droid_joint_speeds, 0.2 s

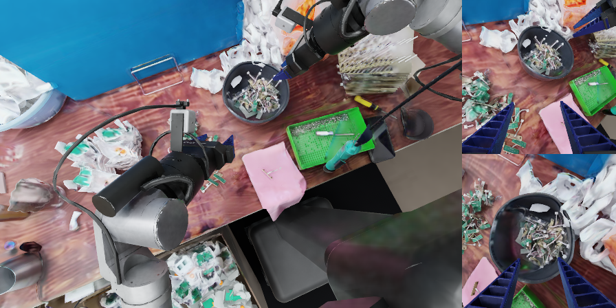R joints -57 -34 39 -92 -60 77 -71, 450 -20 165, 26 43 -87, 59 -78 -20, 54. L joints 9 46 12 -129 76 67 96, 332 209 197, 48 -58 -66, -49 -80 35, 69. Camera 184 236 713, 18 -8 -98, -39 -92 0

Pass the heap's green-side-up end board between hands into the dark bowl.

[0.05, -0.26, -0.16, -0.35, -0.18, 0.20, 0.09, 0.32, 0.00, 0.00, 0.00, 0.00, 0.00, 0.00, 0.00, 0.32]
